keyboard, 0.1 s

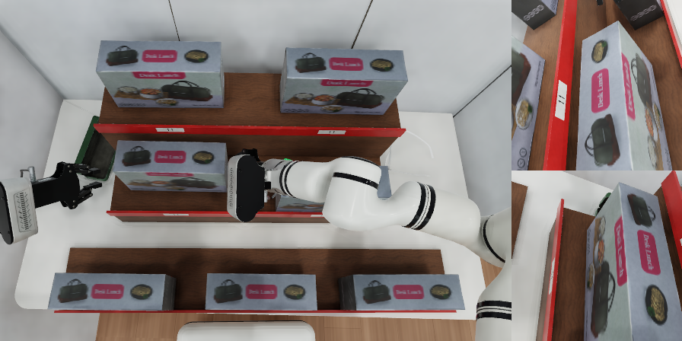R -18 686 257, -47 80 36, 0 -41 91, 23. L -311 697 239, 53 69 50, 0 59 -81, 24. Camera 955, 3 94 35, 100 -3 0

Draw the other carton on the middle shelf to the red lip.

R> f9 w5 L> f8 w6 x1
